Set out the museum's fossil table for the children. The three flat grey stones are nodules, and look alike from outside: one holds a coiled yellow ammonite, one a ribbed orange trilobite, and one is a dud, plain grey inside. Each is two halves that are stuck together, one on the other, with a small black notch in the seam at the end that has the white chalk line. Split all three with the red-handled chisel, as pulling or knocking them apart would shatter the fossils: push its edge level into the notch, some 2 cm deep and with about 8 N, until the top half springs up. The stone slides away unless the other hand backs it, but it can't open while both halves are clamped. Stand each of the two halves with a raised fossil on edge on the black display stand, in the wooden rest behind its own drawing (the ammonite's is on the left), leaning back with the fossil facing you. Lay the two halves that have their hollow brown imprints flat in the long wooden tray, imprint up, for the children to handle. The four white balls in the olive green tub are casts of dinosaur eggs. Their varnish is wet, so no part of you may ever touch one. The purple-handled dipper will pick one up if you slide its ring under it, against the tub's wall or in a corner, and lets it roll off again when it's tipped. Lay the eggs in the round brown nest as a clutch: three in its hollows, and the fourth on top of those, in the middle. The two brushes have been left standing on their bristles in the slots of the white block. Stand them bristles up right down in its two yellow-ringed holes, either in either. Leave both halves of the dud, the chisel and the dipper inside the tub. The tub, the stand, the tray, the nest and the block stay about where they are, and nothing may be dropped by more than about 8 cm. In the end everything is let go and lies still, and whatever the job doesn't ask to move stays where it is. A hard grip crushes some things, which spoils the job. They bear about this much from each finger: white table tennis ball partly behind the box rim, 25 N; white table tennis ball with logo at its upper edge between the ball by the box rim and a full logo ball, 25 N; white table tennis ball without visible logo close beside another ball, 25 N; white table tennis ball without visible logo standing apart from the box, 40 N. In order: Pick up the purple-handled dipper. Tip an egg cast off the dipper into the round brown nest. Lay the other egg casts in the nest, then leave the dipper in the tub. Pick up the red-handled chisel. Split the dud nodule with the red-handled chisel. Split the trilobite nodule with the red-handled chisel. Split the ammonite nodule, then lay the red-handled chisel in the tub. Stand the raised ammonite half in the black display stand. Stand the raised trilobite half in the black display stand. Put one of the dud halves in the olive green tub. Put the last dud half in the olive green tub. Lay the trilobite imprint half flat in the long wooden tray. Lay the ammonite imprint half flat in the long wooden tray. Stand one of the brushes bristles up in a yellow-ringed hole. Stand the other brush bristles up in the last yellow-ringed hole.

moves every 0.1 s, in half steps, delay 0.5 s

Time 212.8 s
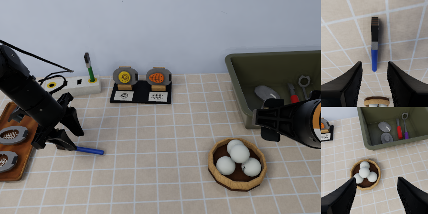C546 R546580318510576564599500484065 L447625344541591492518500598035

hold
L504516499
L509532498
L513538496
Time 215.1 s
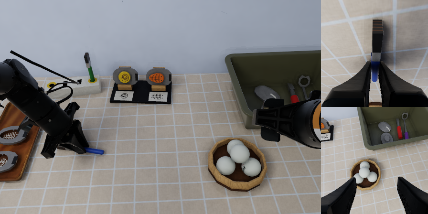C546 R546580318510576564599500484065 L449632343541591493516500599011

L474408540539518518490
L456418568562530532490
L441440593579542547490
L432454606587550556490
L426456612585554566490
L425452616584556570490
L423448620579556577490
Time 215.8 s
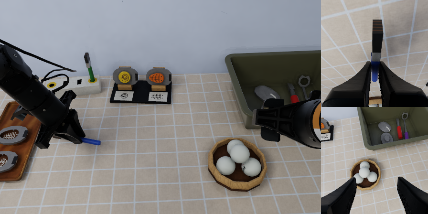C546 R546580318510576564599500484065 L447622348536593504524487596011

L422444619576554579490
L423442620572552583490
L425448619569550586490
L428454608560542583490
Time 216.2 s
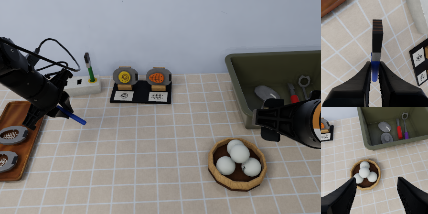C546 R546580318510576564599500484065 L437617365513591540558460571011

L432454601558536577490
L452468572540522553490
L471484543526512531490
L486492524515506513490
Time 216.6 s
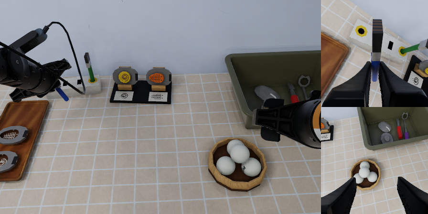C546 R546580318510576564599500484065 L426611383496570572590472533011

L490490515511502506490
L491484511508500503490
L490480510508500503490
L491480508507500502490
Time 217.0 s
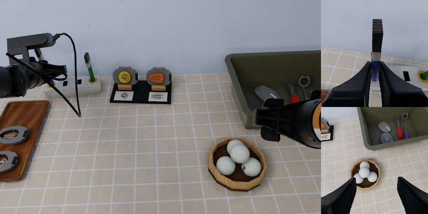C546 R546580318510576564599500484065 L419611395490550586599497513011

L491480508507500502490
L491482508507500502490
L493484507
L494486505
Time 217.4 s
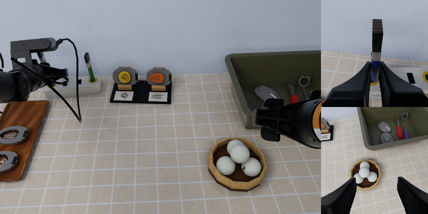C546 R546580318510576564599500484065 L419612395490549587599499512011

L497490506
L500492503
L500496503
hold
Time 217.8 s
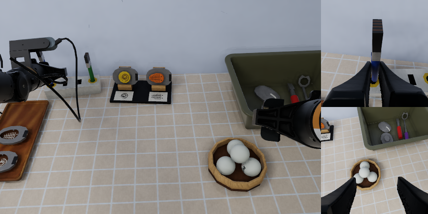C546 R546580318510576564599500484065 L418611396490547588599499512011

hold
hold
hold
L503506494
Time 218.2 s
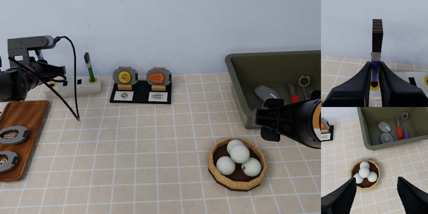C546 R546580318510576564599500484065 L417610397490546588599499512011

L503514489501500501490
L503514489
L505514490
L505512493
L503510494
L503510494
L505512493
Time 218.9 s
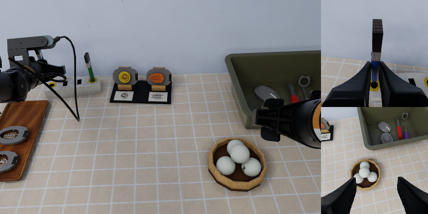C546 R546580318510576564599500484065 L418610396490544589599500512011

L503510494
L503506497
hold
hold
hold
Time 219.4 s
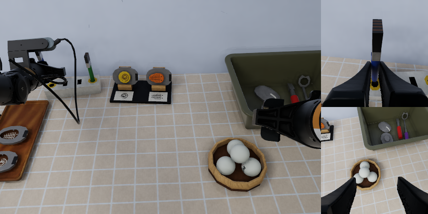C546 R546580318510576564599500484065 L417611396489544589599500512011

L504514499
L508528500
L508538500
L506540500
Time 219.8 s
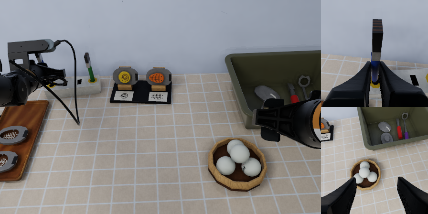C546 R546580318510576564599500484065 L417611395489545589599500512011

L501532501
L501528501
L503518500
L503512500
